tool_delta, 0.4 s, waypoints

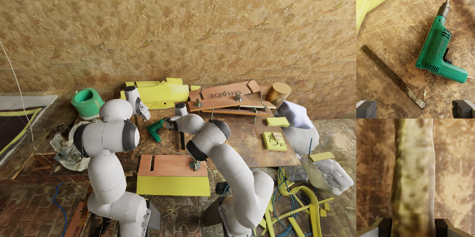R 20 1049 720, 4 100 1, 100 -4 6, 40. L -300 878 703, 0 100 -1, 86 0 -51, 76. Camera 1091, -1 79 62, 100 1 0

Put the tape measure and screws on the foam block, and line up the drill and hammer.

R506492524504499499460 L500500500500500500502
